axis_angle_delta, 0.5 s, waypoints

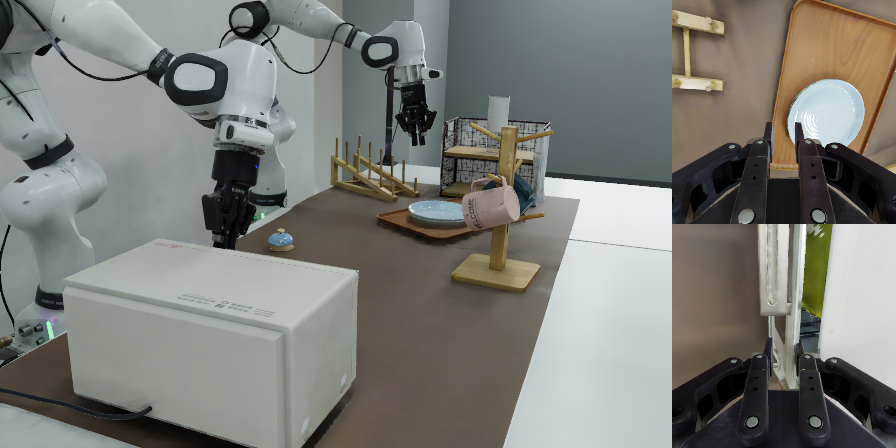R 435 -497 181, 0 -37 -93, 1 -93 37, 24. L 473 487 206, 16 -6 -99, 94 -30 17, 23. Camera 999 -1325 537, -38 87 -30, 92 40 0

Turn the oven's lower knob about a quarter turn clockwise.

right position: -1.6 3.4 2.1; rotation: -0.53 0.47 0.71 19.8; gripper: 3.0
left position: 0.0 0.0 0.0; gripper: 2.2
